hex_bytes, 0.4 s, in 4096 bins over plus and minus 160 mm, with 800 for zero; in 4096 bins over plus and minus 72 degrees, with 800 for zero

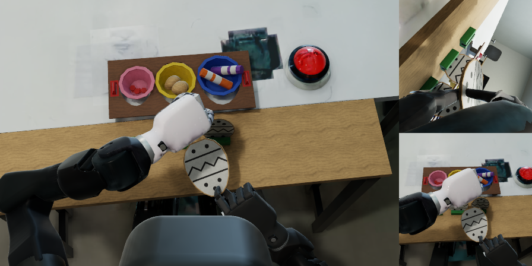R 40 1116 320, -67 31 68, -51 -85 -12, 3, tips -29 110 167, -34 136 179, -33 98 111, -53 109 113, -68 107 107. L -24 950 409, -25 79 56, 88 -6 48, 48, tips -27 122 120, -20 198 118, -5 129 78, 15 132 75, 29 136 74. Camera 1215, 0 93 37, 100 0 0

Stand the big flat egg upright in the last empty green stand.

63BA9A9D37FD7D64F4FFF80080080080080080080080080080080080080080080079695779285380E7FB204800800800800800800800800800800800800800800800
